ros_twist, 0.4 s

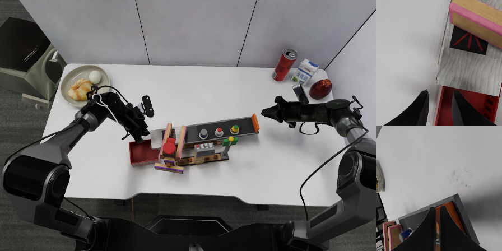R 393 -248 138, 31 70 -64, -26 -59 -77, 0. L 321 172 115, 7 -31 -95, -92 -38 5, 20. Camera 2 0 859, 42 3 -91, 4 -100 -1

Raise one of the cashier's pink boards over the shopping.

right_twist: {linear: {x: 0.000, y: 0.000, z: 0.000}, angular: {x: 0.00, y: 0.00, z: 0.00}}
right_gripper: {position: 0.001}
left_twist: {linear: {x: 0.020, y: -0.065, z: 0.055}, angular: {x: 0.13, y: 0.15, z: 0.65}}
left_gripper: {position: 0.025}
